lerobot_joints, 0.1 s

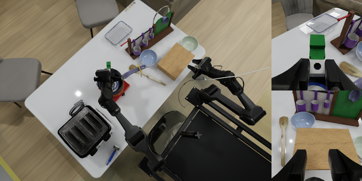R joints -12 30 -36 12 39 -13, 207 -301 244, 84 -7 -54, -3 -100 8, 29. L joints -11 131 -126 -48 48 53, 570 57 241, 59 -65 -48, -74 -67 -1, 20. Camera 216 227 1154, 16 -19 -97, -77 -64 0
{"right_j1.pos": -12.1, "right_j2.pos": 29.6, "right_j3.pos": -36.3, "right_j4.pos": 11.8, "right_j5.pos": 39.5, "right_j6.pos": -12.9, "right_grip.pos": 33, "left_j1.pos": -10.9, "left_j2.pos": 131.0, "left_j3.pos": -126.3, "left_j4.pos": -47.7, "left_j5.pos": 48.5, "left_j6.pos": 52.9, "left_grip.pos": 23}

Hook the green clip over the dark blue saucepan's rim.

{"right_j1.pos": -12.1, "right_j2.pos": 29.6, "right_j3.pos": -36.3, "right_j4.pos": 11.8, "right_j5.pos": 39.5, "right_j6.pos": -12.9, "right_grip.pos": 34, "left_j1.pos": -11.0, "left_j2.pos": 132.4, "left_j3.pos": -125.3, "left_j4.pos": -48.6, "left_j5.pos": 47.8, "left_j6.pos": 54.1, "left_grip.pos": 0}
